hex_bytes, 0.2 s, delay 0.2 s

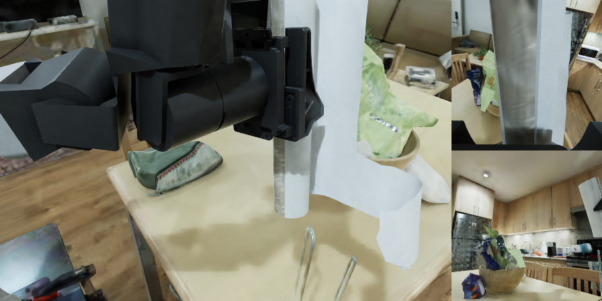R 85 179 329, 71 10 69, 70 -21 -69, 41. Camera 603, 0 59 81, 100 0 0

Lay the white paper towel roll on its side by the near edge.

8646F48097E77786B2988
